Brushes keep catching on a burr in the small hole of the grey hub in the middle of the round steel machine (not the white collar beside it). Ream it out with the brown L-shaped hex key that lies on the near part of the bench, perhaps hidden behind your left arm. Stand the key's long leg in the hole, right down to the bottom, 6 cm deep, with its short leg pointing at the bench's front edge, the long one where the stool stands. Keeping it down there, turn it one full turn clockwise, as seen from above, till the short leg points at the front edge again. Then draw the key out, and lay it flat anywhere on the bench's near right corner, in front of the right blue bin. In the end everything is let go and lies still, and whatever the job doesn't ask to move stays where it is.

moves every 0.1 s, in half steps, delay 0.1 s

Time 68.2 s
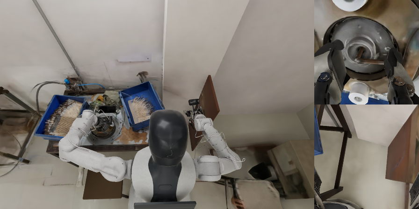C558 R570775409488560579599500516120e622776309 L390824398510596525504524403049e382721316

L507496523520496523500
L491496520515496516500
L477494520511498510500
L462494516507498508500
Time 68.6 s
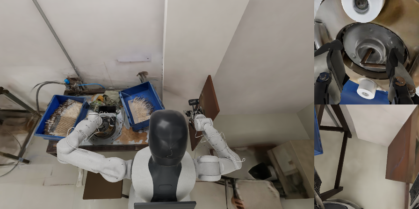C558 R570775409488560579599500516120e622776309 L391824400503595531503531405052e381721313

L449492510507498508500
L440492514506498507500
L451488526505498503500
L469490534
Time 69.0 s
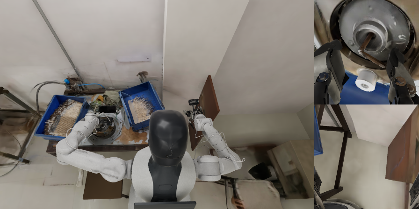C558 R570775409488560579599500516120e622776309 L382823401500595533503533405051e382721314

L475496530
L478502528
L486504531
L498504532
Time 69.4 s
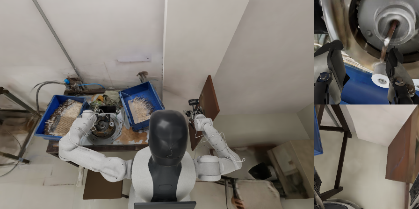C558 R570775409488560579599500516120e622776309 L378822408500594534503534406050e384721319

L505502531
L515502529
L520502524
L526504516
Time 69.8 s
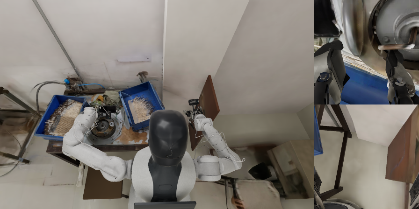C558 R570775409488560579599500516120e622776309 L381822415500594534503534406050e387721325

L531504510
L535504501
L537502495
L534502485
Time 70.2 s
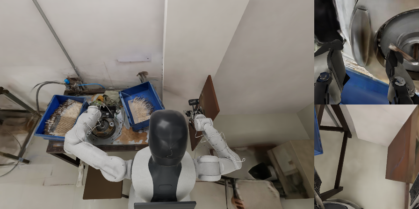C558 R570775409488560579599500516120e622776309 L388823414499594533503533406050e387721325

L529500480
L522500472
L516498470
L506498468
